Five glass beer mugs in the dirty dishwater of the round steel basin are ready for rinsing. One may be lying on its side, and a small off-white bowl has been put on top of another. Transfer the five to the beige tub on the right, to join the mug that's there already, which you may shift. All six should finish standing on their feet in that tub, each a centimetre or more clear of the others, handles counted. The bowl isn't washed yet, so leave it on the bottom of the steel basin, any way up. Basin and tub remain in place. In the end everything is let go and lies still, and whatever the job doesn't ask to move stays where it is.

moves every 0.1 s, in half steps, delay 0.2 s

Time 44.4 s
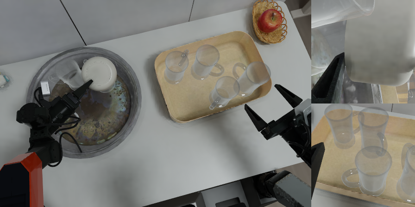C576 R568642289447520582584502554091 L449680311562513577535407488061

R524478484510506503500 L497456497
R512490493504504501500 L497472497
R504494495 L499486498
R503494497 L499488498
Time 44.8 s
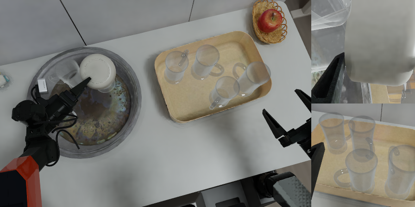C576 R573639286450515586587501550091 L449676311562513577534407489061

R501494498 L499488498
R502494499 L499490498
R501496498 L498492499
L500496500
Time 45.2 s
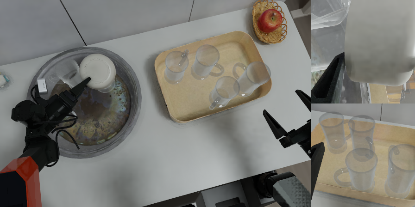C576 R573639286450515586587501550091 L449675311562513577534407489061

hold
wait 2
L498484501488500492490
L495470503475500484490
L491450508471500479490
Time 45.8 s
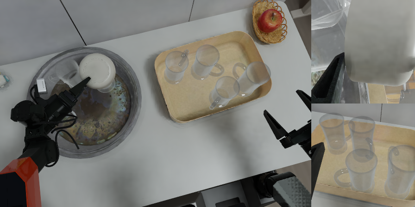C576 R574638286450514586587501550091 L449675311562514577533406490061

L493446510468500474490
L494448505477500481490
L497454497484500489490
L503462463492504500490
